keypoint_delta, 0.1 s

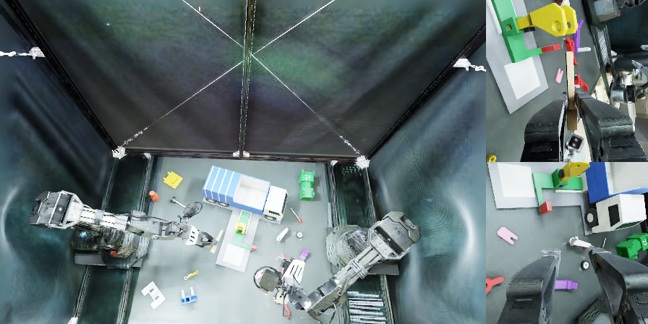R 153 1039 125, -29 73 62, 36 -52 78, 29. L -70 1088 206, 86 50 -4, 47 -83 -31, 7. Camera 1257, 3 90 44, 100 -3 0

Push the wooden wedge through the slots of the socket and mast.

R500498481482477520471473509 L509489475513463503526455496
